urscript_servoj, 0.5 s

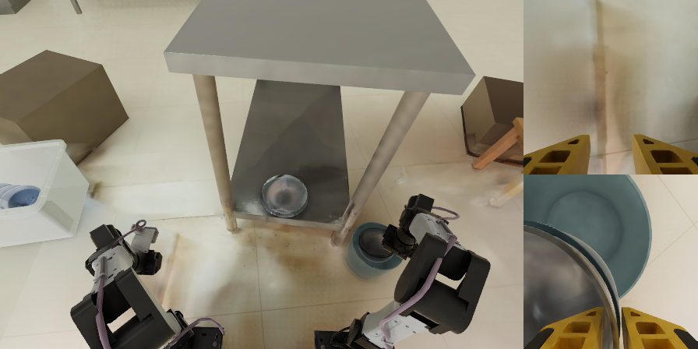R joints -29 96 56 -42 6 6, 266 -395 229, 10 -15 -98, -59 -81 7, 10. L joints 43 77 36 -35 16 43, 207 368 229, 36 -2 -93, -3 -100 1, 26. Camera -75 19 1036, 62 2 -79, 3 -100 0
servoj([-0.5063, 1.6703, 0.9820, -0.7259, 0.1007, 0.1090]) # right
rq_move(229) # right
servoj([0.7587, 1.3432, 0.6308, -0.6059, 0.2729, 0.7554]) # left
rq_move(184) # left

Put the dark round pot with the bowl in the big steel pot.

servoj([-0.5016, 1.7184, 1.0696, -0.7024, 0.1265, 0.1729]) # right
rq_move(255) # right
rq_move(182) # left
